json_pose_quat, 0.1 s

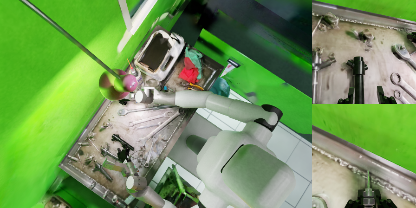R 645 50 18, 59 34 -73, 50 -87 0, 19. L 447 279 98, 68 -24 -69, -1 -94 33, 39. Camera 358 28 1212, 6 -7 -100, -82 -57 -1
{"right": {"position": [0.645, 0.050, 0.018], "rotation": [0.097, -0.898, -0.239, -0.356], "gripper": 0.019}, "left": {"position": [0.447, 0.279, 0.098], "rotation": [0.155, 0.917, 0.058, 0.364], "gripper": 0.039}}

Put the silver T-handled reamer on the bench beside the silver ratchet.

{"right": {"position": [0.645, 0.048, 0.015], "rotation": [0.094, -0.899, -0.239, -0.354], "gripper": 0.000}, "left": {"rotation": [0.156, 0.916, 0.058, 0.364], "gripper": 0.040}}
